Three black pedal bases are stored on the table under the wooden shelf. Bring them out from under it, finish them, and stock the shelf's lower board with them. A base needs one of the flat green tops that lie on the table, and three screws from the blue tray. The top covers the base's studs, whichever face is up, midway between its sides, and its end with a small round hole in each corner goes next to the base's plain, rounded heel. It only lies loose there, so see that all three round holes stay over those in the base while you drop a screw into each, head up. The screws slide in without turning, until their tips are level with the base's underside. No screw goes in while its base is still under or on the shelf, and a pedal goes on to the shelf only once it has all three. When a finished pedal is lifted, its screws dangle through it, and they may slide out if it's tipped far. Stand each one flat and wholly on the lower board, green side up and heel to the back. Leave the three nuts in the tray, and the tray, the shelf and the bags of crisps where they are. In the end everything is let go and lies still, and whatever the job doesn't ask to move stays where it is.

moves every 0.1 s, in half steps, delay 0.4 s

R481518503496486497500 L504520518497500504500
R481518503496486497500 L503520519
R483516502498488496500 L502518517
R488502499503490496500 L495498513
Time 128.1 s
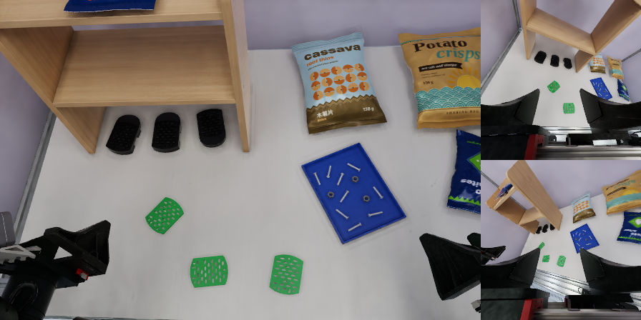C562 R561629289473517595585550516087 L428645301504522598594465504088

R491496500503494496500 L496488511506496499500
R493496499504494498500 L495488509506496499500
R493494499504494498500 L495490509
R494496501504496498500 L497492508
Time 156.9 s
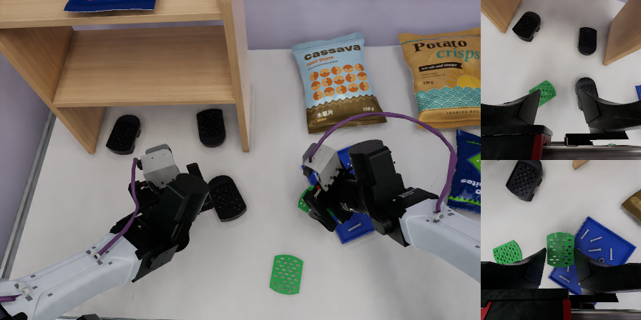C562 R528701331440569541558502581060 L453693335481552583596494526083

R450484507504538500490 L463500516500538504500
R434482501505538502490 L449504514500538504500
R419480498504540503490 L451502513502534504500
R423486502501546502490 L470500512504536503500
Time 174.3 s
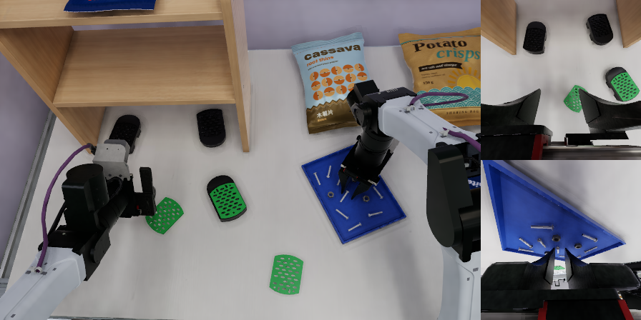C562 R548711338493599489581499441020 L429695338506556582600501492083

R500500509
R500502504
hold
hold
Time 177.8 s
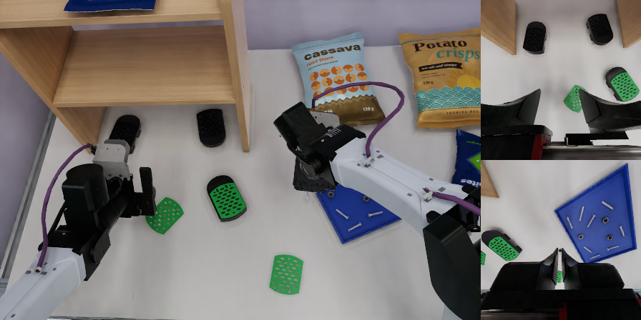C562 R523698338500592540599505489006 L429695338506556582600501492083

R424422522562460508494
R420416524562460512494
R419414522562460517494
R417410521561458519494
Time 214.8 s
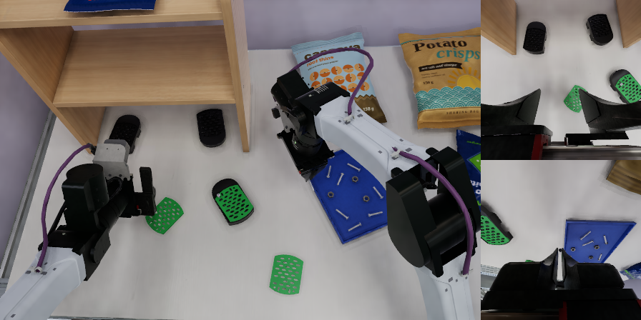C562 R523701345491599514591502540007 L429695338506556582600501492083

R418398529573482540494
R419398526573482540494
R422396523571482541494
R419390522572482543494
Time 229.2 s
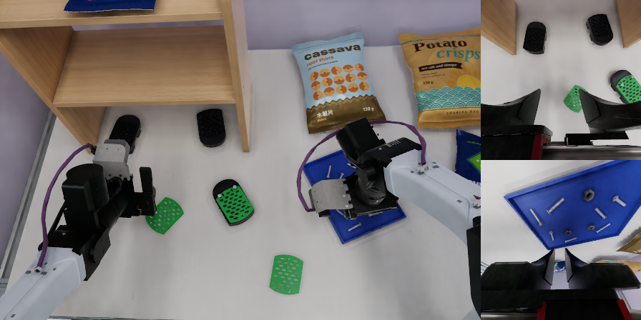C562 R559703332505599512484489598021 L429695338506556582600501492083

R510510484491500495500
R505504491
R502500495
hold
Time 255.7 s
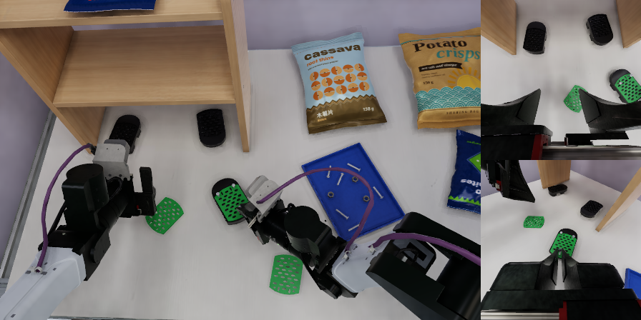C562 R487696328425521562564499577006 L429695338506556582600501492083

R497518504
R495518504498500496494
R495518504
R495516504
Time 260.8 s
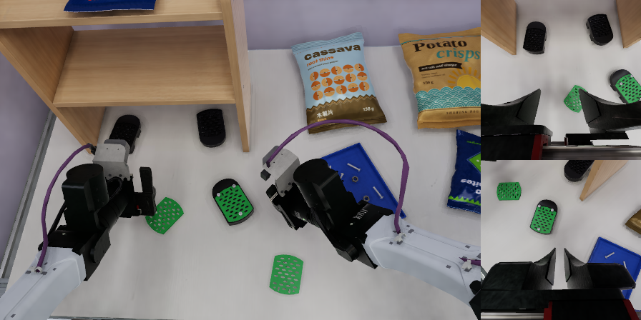C562 R509695329444564553568499573017 L429695338506556582600501492083

R609540455444502450500
R611536454444502450504
R608528456448502452500
R587518459459502462500
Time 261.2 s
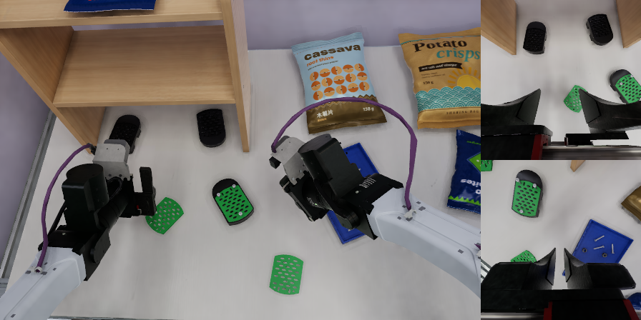C562 R520696330459581542569498572017 L429695338506556582600501492083

R580514459463502465500
R572510460466500468500
R567508469468502471500
R561508470472502474500
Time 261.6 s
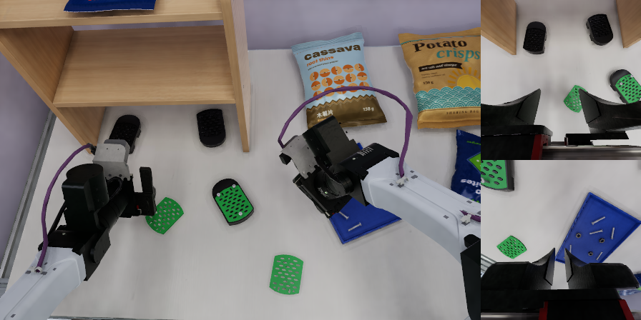C562 R532700328477594523570500571020 L429695338506556582600501492083

R557508470476502478500
R549508472480502481500
R541508475481502485500
R538510477484502486500
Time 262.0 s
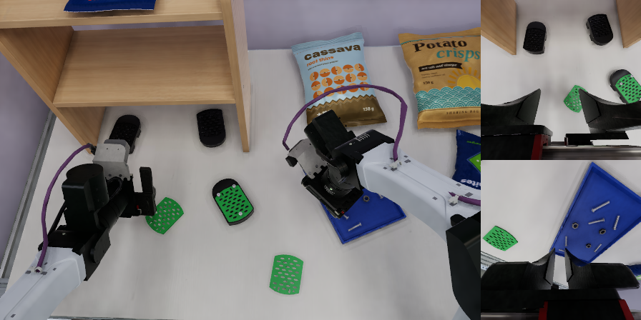C562 R538702327488599512571500571020 L429695338506556582600501492083

R537510480484502486500
R534506479485502487500
R530504479486502489500
R529498481488502490500
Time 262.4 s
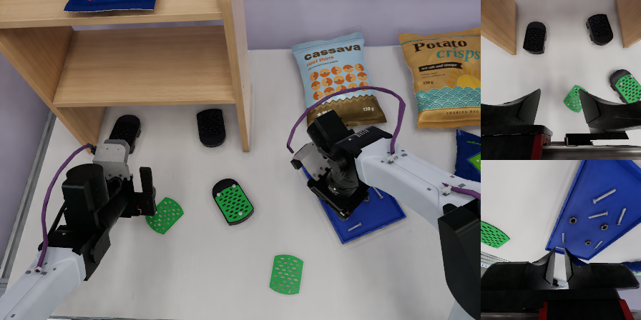C562 R542704326493600507571500571020 L429695338506556582600501492083

R526494481489502492500
R526494481489502492500
R524494481489502492500
R526494481489502492500
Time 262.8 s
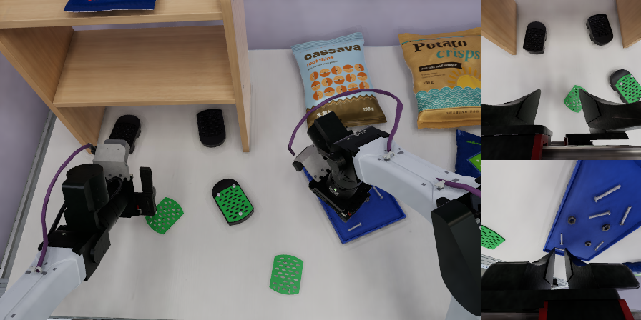C562 R543706325495600505571500570020 L429695338506556582600501492083

R522494482489502492500
R516494483490500494500
R507496488494500496500
R503500492
R500502496
hold
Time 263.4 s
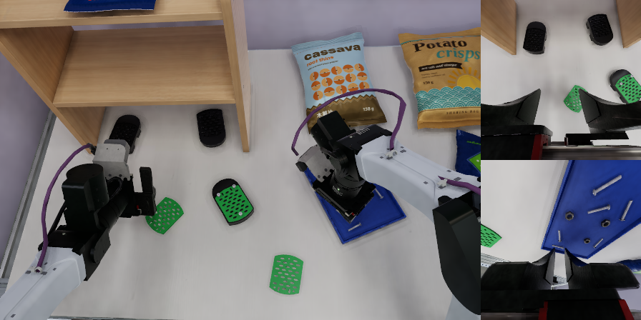C562 R546706325498600502572500570020 L429695338506556582600501492083

hold
hold
R488508512500498500500 L530502492500492500500
R477514522500494500500 L558502487502482499500
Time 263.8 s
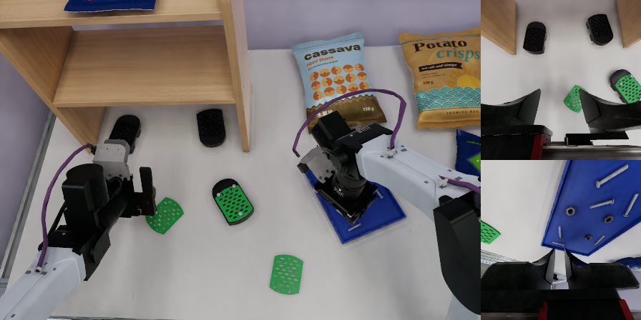C562 R547705323499600500572500570020 L429695338506556582600501492083

R477512522 L554504487502482499500
R478510520 L550506484502472499500
R477508516503494501500 L539508485503460501500
R470508521503492501500 L558510483504456503500
R474508515503492501500 L541502489504464503500
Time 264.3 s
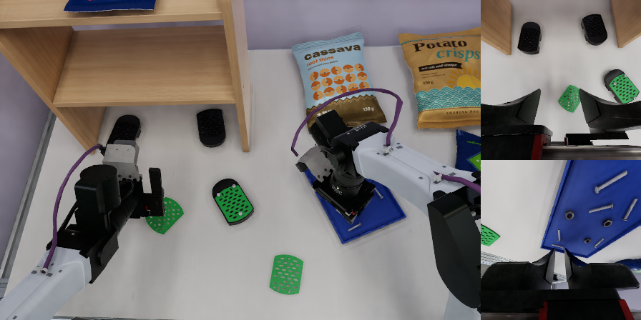C562 R546707325500600499571501570020 L436694337507556583600501491083

R478508509500494500500 L532490498507458501500
R484506503 L535486498511454499500
R485508505 L558492491510454502500
R487506502 L542496490508464503500
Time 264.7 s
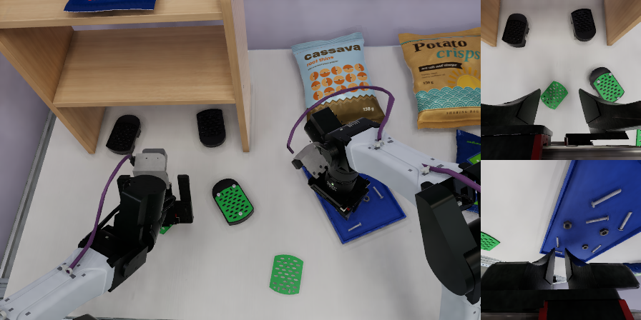C562 R544709328500600499571501571020 L448697333500557582600502499083

R487504502 L532494489507458505500
R487500502 L531494487507456505500
R487500502 L550494484508454507500
R487500502 L534498483508466507500
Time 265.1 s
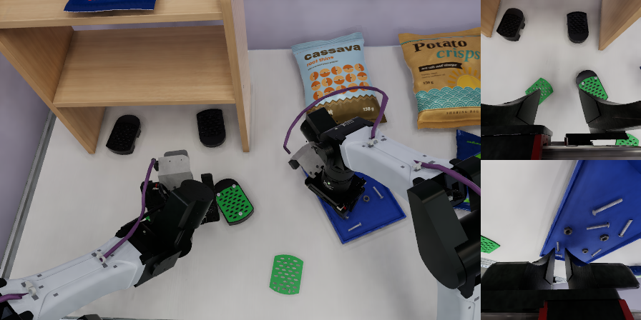C562 R543710328501600498570501571020 L459697332489555583599501512083

R487500502 L517500480507464510500
R487500502 L504498480508466512500
R492500502 L517494485509468513500
R495500503 L518494482507474514500
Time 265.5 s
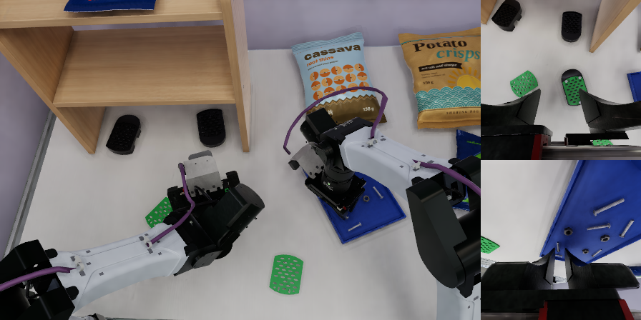C562 R543710328501600497570501571020 L472697331478554581596499526083

L503494483505478515500
L486490489505482515500
L480494492505486515500
L481496494506490517500
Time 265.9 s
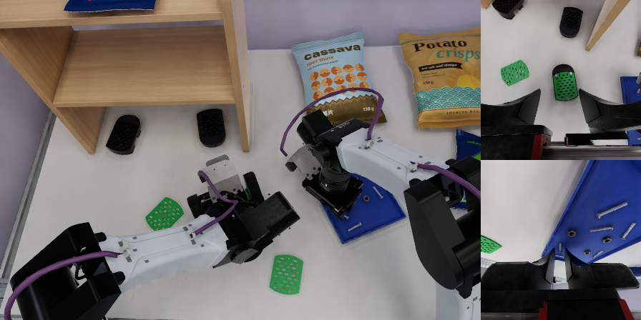C562 R542710328501600498569501572020 L479699329468553578592498539083

L488500495506492517500
L491502495505494515500
L492500497507494514500
L492498497507496514500
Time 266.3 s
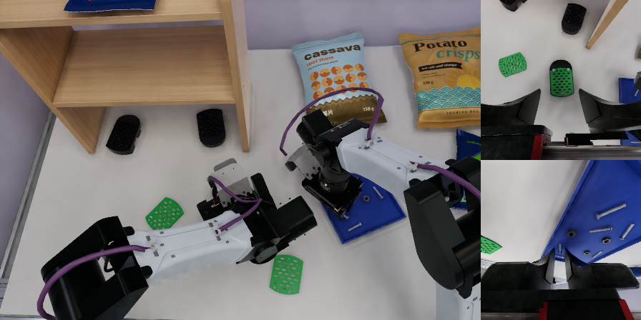C562 R542710328500600498569501572020 L482699327462554576589497546083

L492496497507496514500
L488492499505498515500
L485488501505500515500
L483486502505500515500
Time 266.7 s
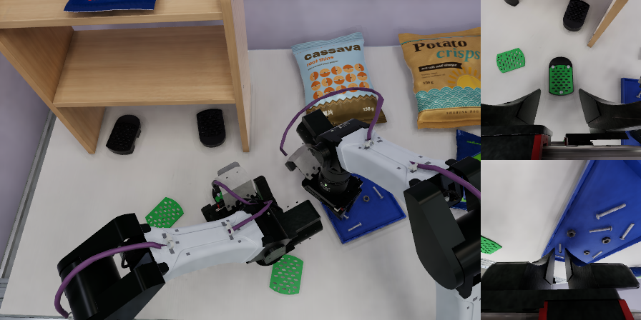C562 R542710328500600498569501572020 L483702327460553574587498549083

L483486502505500515500
L483486502505500515500
L485486501504500513500
L487492500503502512500
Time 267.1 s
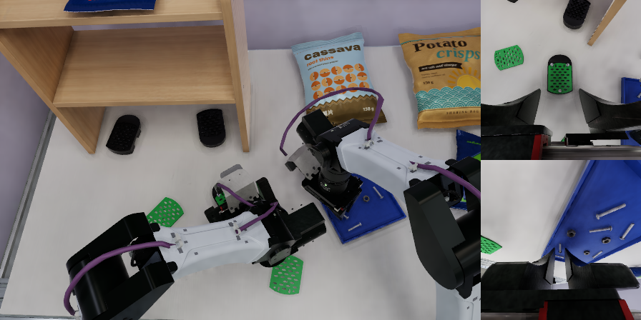C562 R542710328500600498569501572020 L484703326459553574586497550083

L491496500502502508500
L496498500
hold
hold
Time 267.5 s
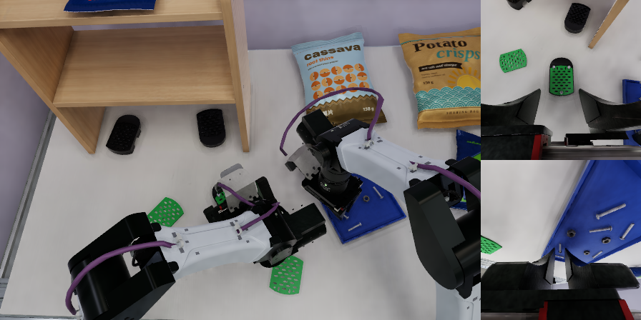C562 R542710328500600498569501572020 L483701327456550575586500550083

hold
hold
hold
L502504499
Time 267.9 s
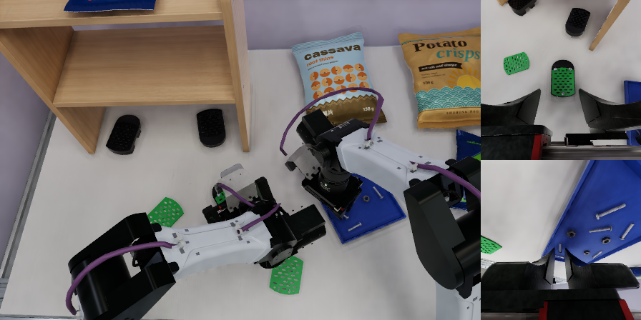C562 R542710328500600498569501572020 L482701327455548576587501550083

hold
hold
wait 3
L502514513
L502524521
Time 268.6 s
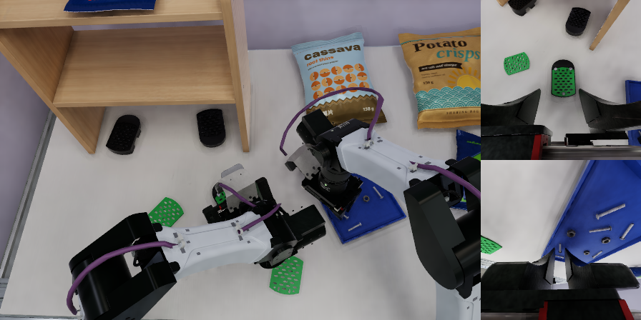C562 R542710328500600498569501572020 L482701327455548576587502550083

L501530524
L497534521
L493532517
L490530512
L487526506
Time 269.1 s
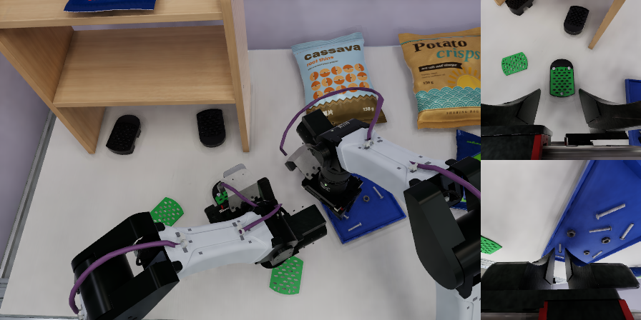C562 R542710328500600498569501572020 L483702327456548576587503549083

L487526504
L484526503
L484528503
L483526502
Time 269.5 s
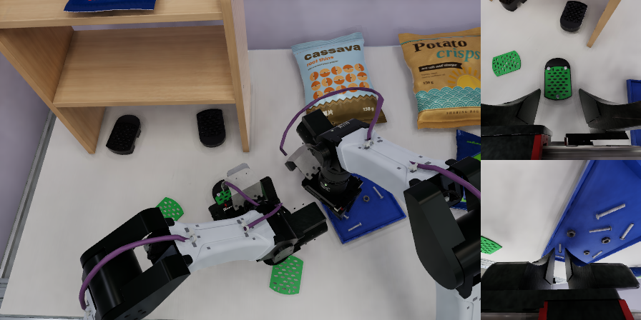C562 R542710328500600498569501572020 L484706329457548576588502548083

L483520502
L483512502
L483510502
L483508502
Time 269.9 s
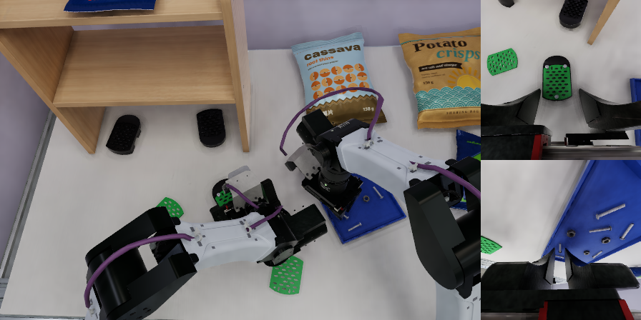C562 R542710328500600498569501572020 L485709330457548577588502548083

L481508503
L483508502
L489504501
L495504498
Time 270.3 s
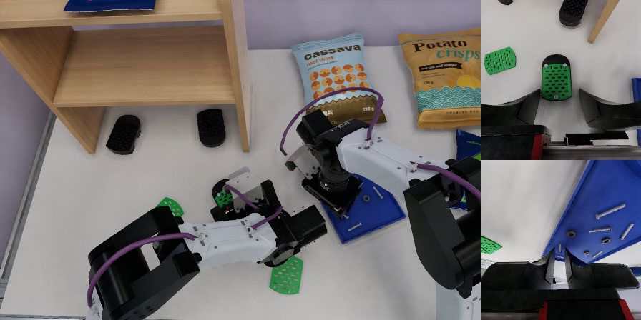C562 R542710328500600498569501572020 L485710330457548577588502548083

L496502497
L496502497
L496502497
L496502497
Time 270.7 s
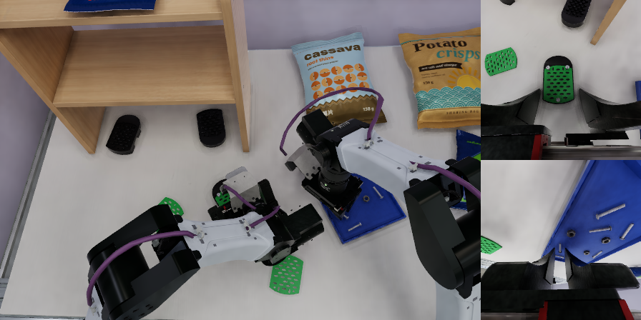C562 R542710328500600498569501572020 L483711330456548576587501549083

L496502497
L496502497
L498502496
L498502496
L498502496
hold
R500504500497500499500 L499502498497498499460
R500508500 L499502498497498499460
R500508500 L498502496497500499460
R501508497 L499502498497500499460
R502506499497500499480 L499502498498500501460
R502504499497500499480 L499502498498500501460
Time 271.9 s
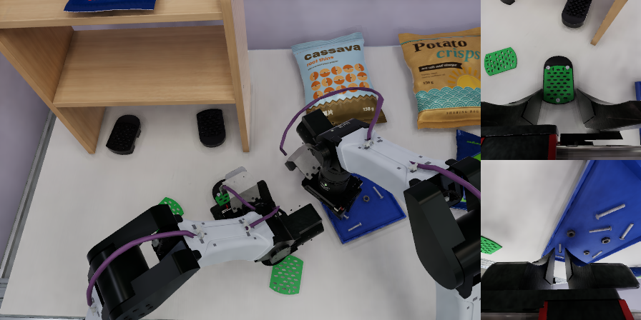C562 R541710329500600498569501572020 L483711330456547576587501549069

R502504499497500499489
hold
hold
hold
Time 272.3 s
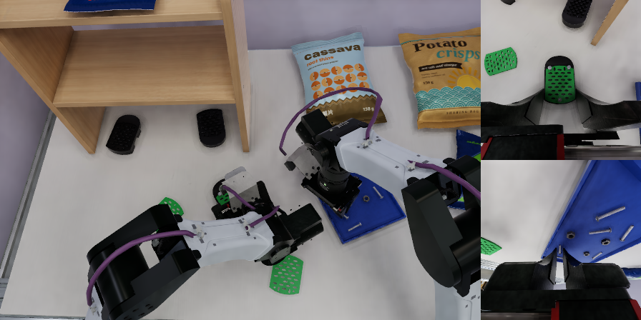C562 R541711329500600498569501572007 L483711331456547576587501550065

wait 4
R502490499503500501498 L499484498
R503478501506500504498 L499464498
R503474501508494503498 L491436500501502502490
R502470499509488505498 L486410503
R504468498509484505498 L490394512510506497490
R503468496509478505498 L479388526521512497490
R501468497509472505498 L467394532526516498490
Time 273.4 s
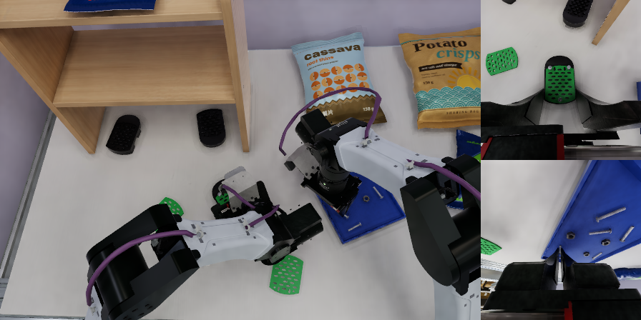C562 R541711329501600497569501572003 L482710330455549575587503550066

R500470496508468503498 L449402536530518503490
R498474496508472503498 L470414539531516500490
R497476495508470503498 L476410547537518498490
R495476494508468503498 L474404551541518498490
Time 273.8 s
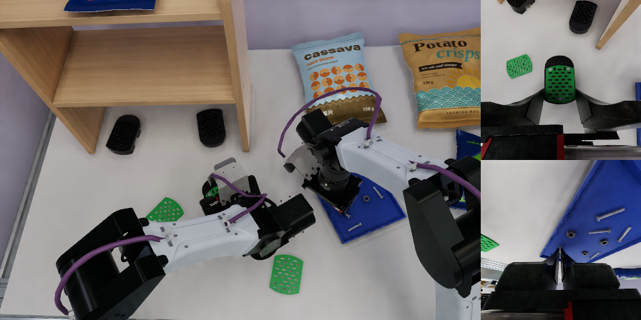C562 R542710329500600498564501577003 L477701328456553573587507548066

R495474494508464503498 L457398552544518499490
R493474495508470503498 L474400551543512497490
R493474495508468503498 L475402554542512495490
R495476494508464503498 L468408553543514497490
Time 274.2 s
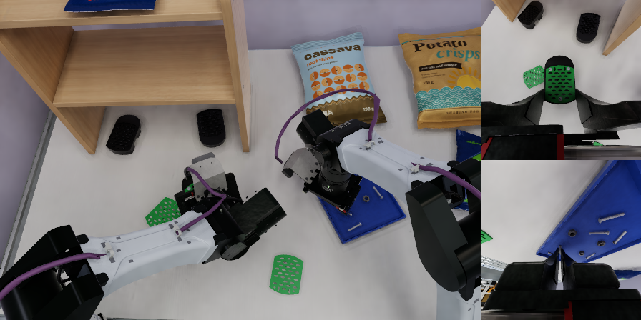C562 R543710329500600498554501584003 L466695328461551576591510540066

R495478494508462503498 L450414549541514498490
R495478494508460503498 L448400548542516495490
R494476496508460503498 L461384552545518491490
R494476496508460503498 L461380552545520491490
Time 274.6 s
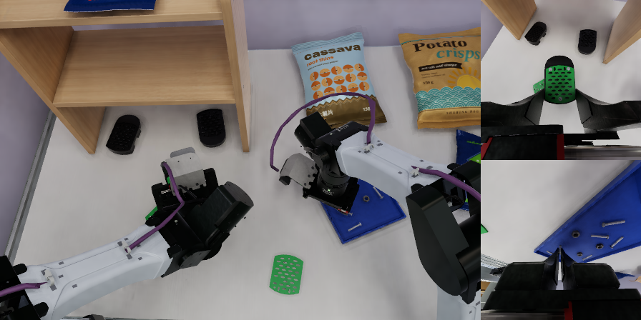C562 R542709329500600498542501591003 L457688331467545583594510532066

R494476496508470503498 L477396545539514492490
R496478495508470503498 L474398542539516492490
R495478494506468504498 L471398541537518493490
R495480494506462504498 L452392539539518492490
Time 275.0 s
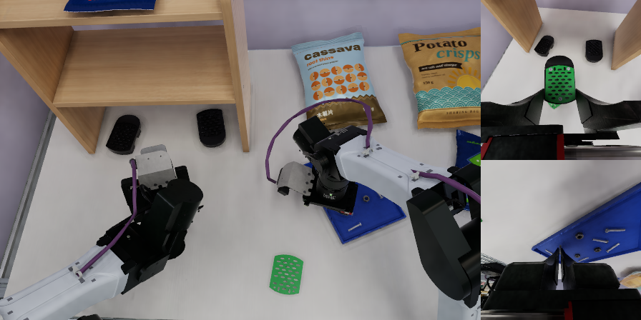C562 R542710329500600498526501597003 L445683334473539588596510526065

R493478495506470504498 L467396536539514492490
R493480495508468503498 L474392537541518493490
R493480495508468503498 L469394537542520495490
R494482492505464502498 L452386539542520495490
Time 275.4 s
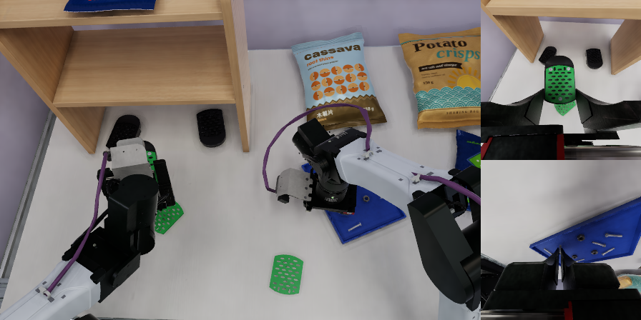C562 R542710329500600499513501599003 L436677337479535591598508519065

R495480494505470502498 L464388536542516495490
R496480495505472502498 L476378538545520496490
R496482493505474502498 L483374542546522498490
R496482491505474502498 L475362544548518499490
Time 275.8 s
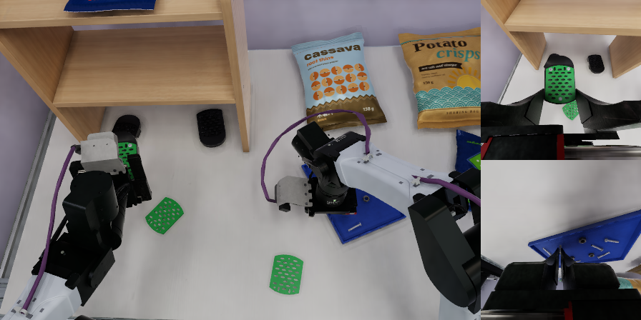C562 R542710329501600499499501600003 L427672339485532594599506513065

R494482492506480504498 L483362542549512500490
R495480494506482504498 L493356544550514502490
R496480495506486504498 L500366540546510504490
R495482494505488502498 L492364542545506505490
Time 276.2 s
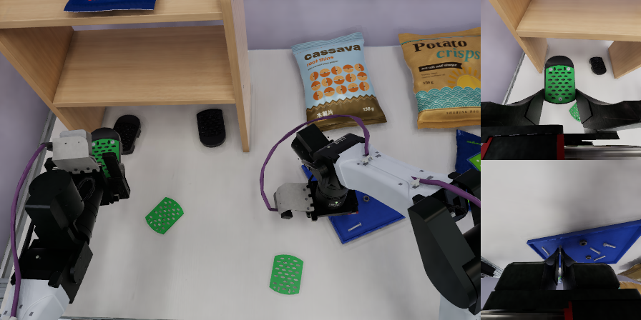C562 R541710329501600498487502599003 L420670340492531595600502508065

R495484494505490502498 L493362544546502507490
R495486494505490502498 L493362544544502507490
R496488493503490501498 L491370540543500506490
R496488491503490501498 L488372539541498507490
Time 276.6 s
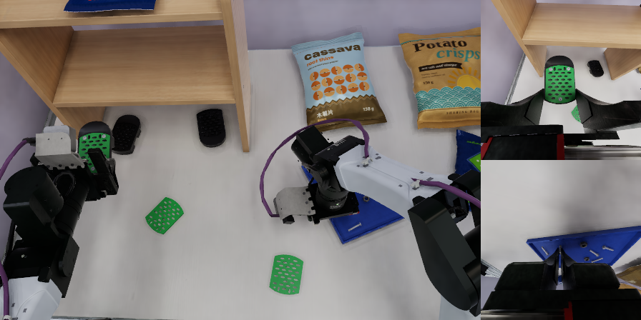C562 R541711329501600498480502598003 L418666341498528596600499503065

R497488490503492501498 L488378535540498505490
R497494490500494500498 L491384531538498506490
R497500490 L492390529538496506490
R497500490 L493394526537496507490
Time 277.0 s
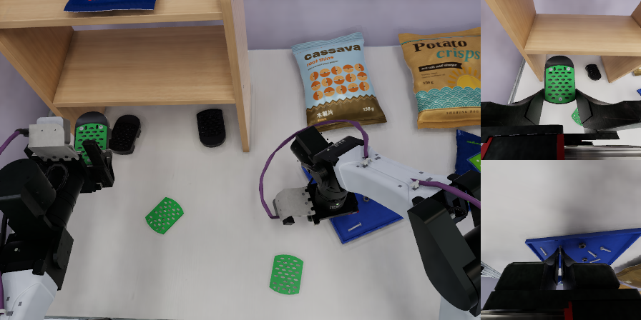C562 R541711329501600499477501597003 L417662344500525597600499500065

R497500490 L493396526537496507490
R499500489 L493396526537496507490
R499500489 L492402524537496507490
R499500489 L494422521532496506490
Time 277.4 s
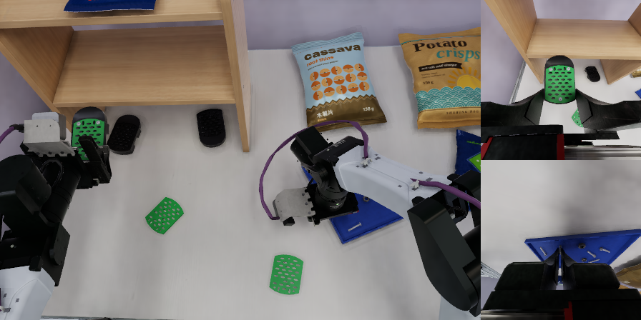C562 R541711329501600499476501597003 L417660345501524597600498499065

R500498491 L495442516525496506490
R500498491 L495454512520496504490
R498498492 L497464508516498501490
R498498492 L501474506512500501490
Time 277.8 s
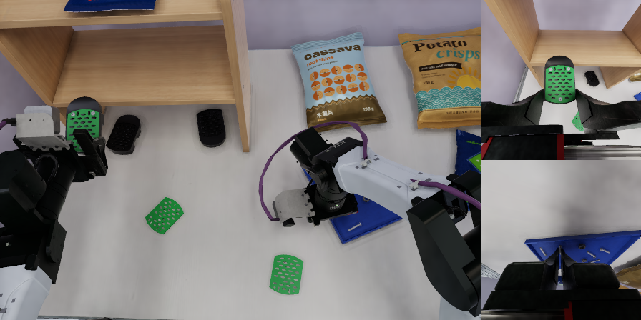C562 R540711329501600499475501597003 L417654347501518598600500500065

R499498494 L504484503507502501490
R499498494 L503492501
R499498494
R499498494
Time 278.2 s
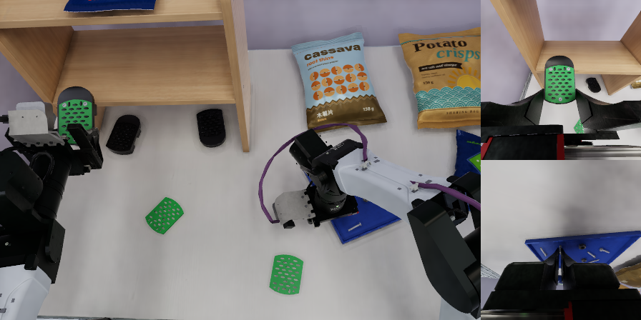C562 R540711329501600500474500597003 L415649348498511599600501502065

R499498494
R498498496
hold
L501504497
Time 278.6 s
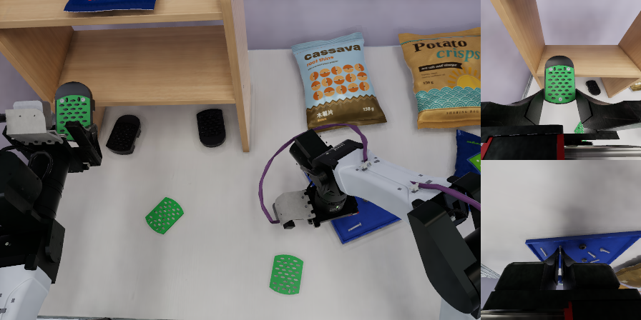C562 R540711329501600500474500597003 L415647349498508600600502502065

L501504497
L501504497
L502506499
L502506499
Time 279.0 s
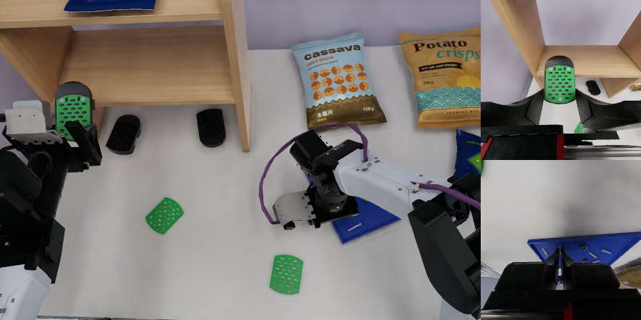C562 R540711328501600499474501597003 L415647349498508600600502502065

L500506500
R499498503499500498514 L503514523490502498490
R499498503499500498512 L506520548481504498490
R499498503500500500510 L508518576481504498490
R498498510 L510516589481504498490
R499498512 L509516560488504499490
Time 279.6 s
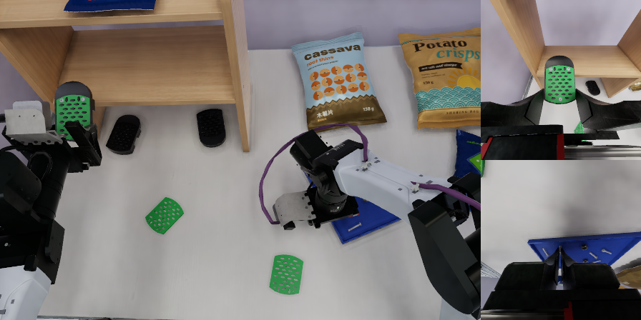C562 R540711328501600499474502597003 L416646349499508600600502501065

R500486513507500501500 L505508555491502500490
R500472513511500504500 L505506555493502499490
R498464514513506505500 L505504564494502501490
R497456517516514505500 L507512564493502499490
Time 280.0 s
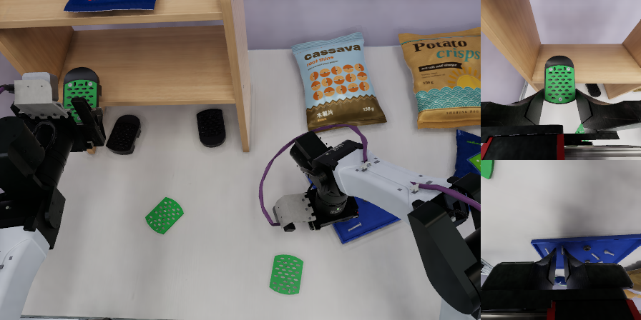C562 R540711326501600496474504596015 L416648360501517599600501499065

R499462521513528505500 L506520553493502499490
R500472522510542502500 L505520547493502499490
R501480524506552499500 L506524535493500499490
R505488524503558496500 L507528523493500499490
